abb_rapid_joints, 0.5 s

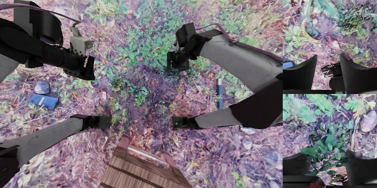R joints 19 104 81 -53 5 18, 340 -198 73, 24 -2 -97, 0 -100 2, 71. L joints -7 77 72 -69 4 12, 242 277 181, 28 -10 -96, -34 -94 0, 57. Camera 75 15 550, 20 -1 -98, 1 -100 1
T_ROB_R: MoveAbsJ [19.1,104.5,81.0,-53.3,5.3,18.4], vmax, fine, tool0;
T_ROB_R: g_MoveTo 71.3;
T_ROB_L: MoveAbsJ [-7.0,76.7,72.2,-68.9,3.9,12.5], vmax, fine, tool0;
T_ROB_L: g_MoveTo 56.6;

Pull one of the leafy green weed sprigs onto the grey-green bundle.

T_ROB_R: MoveAbsJ [19.4,102.9,82.5,-53.8,5.7,18.6], vmax, fine, tool0;
T_ROB_R: g_MoveTo 30.5;
T_ROB_L: g_MoveTo 56.9;
